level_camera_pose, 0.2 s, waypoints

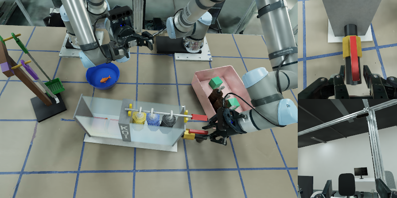R -5 362 378, 39 -34 -86, -90 4 -43, 78. L 296 681 231, -49 87 7, 13 0 99, 37. Camera 796, 6 87 50, 100 -7 0
R499590345539466414410504457078 L574670308451587507513500599037

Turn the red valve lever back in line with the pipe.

R499590345539466415410504457078 L580658307451587504509500600077
